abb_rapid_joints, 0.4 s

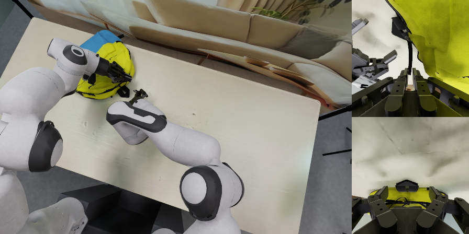R joints -25 65 60 -120 31 200 40, 580 137 34, 37 65 -66, -87 50 1, 78. L joints -11 41 23 -99 -73 112 -119, 662 162 79, 12 -74 -67, 82 45 -35, 9. Camera 324 -178 1003, 23 7 -97, 28 -96 0
T_ROB_R: MoveAbsJ [-25.3,65.4,60.5,-120.3,30.8,199.8,39.6], vmax, fine, tool0;
T_ROB_R: g_MoveTo 78.2;
T_ROB_L: MoveAbsJ [-10.8,41.4,22.8,-99.4,-73.1,111.5,-118.9], vmax, fine, tool0;
T_ROB_L: g_MoveTo 9.1;

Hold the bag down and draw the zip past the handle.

T_ROB_R: MoveAbsJ [-25.5,64.9,61.1,-120.3,31.3,199.3,40.0], vmax, fine, tool0;
T_ROB_R: g_MoveTo 77.9;
T_ROB_L: MoveAbsJ [-10.4,41.3,22.6,-99.4,-72.8,110.8,-118.5], vmax, fine, tool0;
T_ROB_L: g_MoveTo 0.0;
